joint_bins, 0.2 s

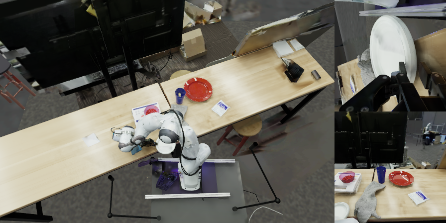R joints 41 24 30 -121 -22 81 87, 171 275 24, -4 -86 -50, 1 50 -86, 26. Camera -407 197 1686, 46 -1 -89, 0 -100 1

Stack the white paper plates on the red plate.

128 128 128 128 128 128 128 74
